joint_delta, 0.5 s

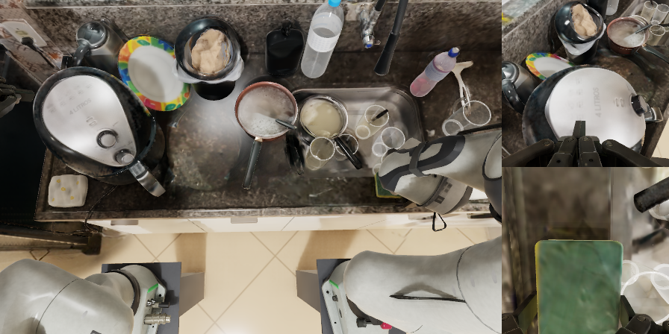R joints -26 12 -5 -164 -1 176 -119, 290 -483 7, 0 0 -100, 100 -2 0, 88. L joints -25 -47 50 -140 2 117 72, 410 436 391, 33 -47 -82, -82 -58 0, 1. Camera 71 -21 974, 29 -1 -96, -2 -100 0

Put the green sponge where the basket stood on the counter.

R498500502501500500500460 L500500500500500500500499
